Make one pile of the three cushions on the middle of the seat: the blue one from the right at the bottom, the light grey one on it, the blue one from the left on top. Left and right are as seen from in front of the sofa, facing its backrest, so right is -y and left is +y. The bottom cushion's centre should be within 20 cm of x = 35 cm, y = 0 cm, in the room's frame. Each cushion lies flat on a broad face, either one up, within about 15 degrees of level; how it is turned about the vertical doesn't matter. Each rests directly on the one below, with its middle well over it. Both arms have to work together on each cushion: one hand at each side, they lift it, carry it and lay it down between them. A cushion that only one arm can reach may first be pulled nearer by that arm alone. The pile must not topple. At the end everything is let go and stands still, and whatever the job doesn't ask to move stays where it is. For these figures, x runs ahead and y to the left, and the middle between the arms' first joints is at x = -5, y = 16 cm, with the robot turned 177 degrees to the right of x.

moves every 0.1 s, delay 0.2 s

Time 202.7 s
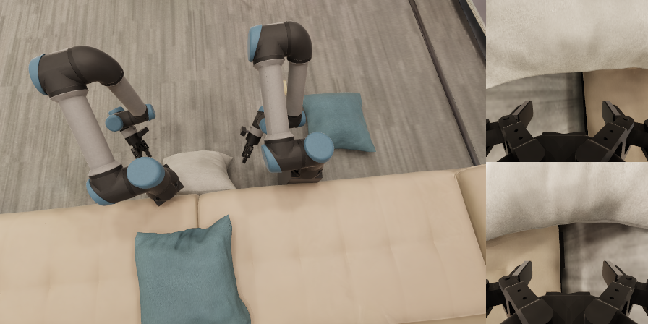C572 R502836358460559430498576565085 L373835356541560431502424434085

R493516482 L506514481
R492516482 L507514481
R492516482 L507514480
R492516482 L507515480
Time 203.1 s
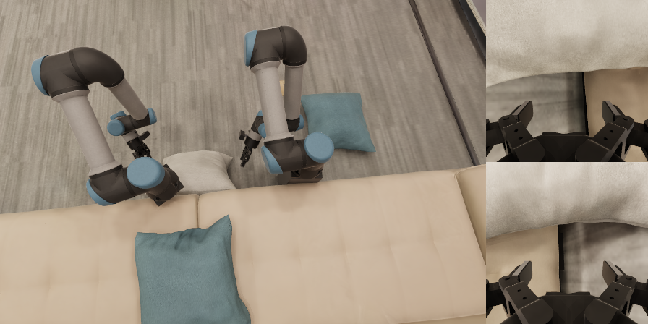C572 R500840354460559430498576565085 L374839352541561432502425434085

R492516482 L507515480
R493517482500499501500 L507515480500500500500
R493516482 L506514481
R493516482 L506514481
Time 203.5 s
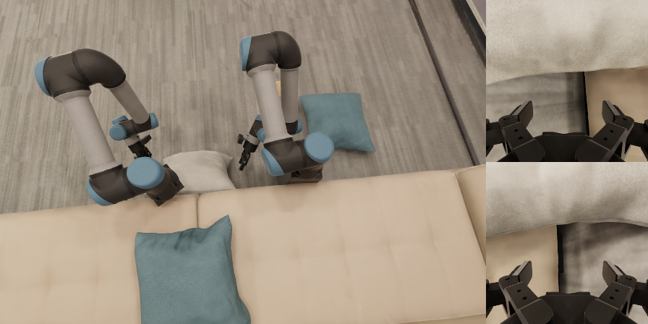C572 R498844350460559430498576565085 L375842348541561432502425434085

R493516482 L506514480
R493516482 L506514480
R493516483 L506513481500500501500
R493515484 L506512482
